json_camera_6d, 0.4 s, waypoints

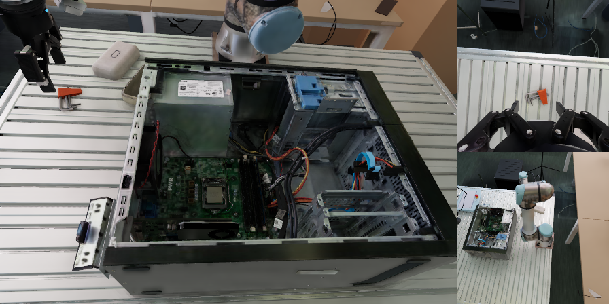R -369 -160 594, -10 59 80, -11 -80 58, 88. Camera 484, 10 -60 -80
{"arm": {"position": [-0.369, -0.160, 0.594], "rotation": [-0.988, 0.030, -0.151, -0.113, -0.805, 0.583], "gripper": 0.088}}

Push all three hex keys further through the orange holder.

{"arm": {"position": [-0.370, -0.141, 0.629], "rotation": [-0.972, 0.111, -0.209, -0.213, -0.797, 0.565], "gripper": 0.088}}
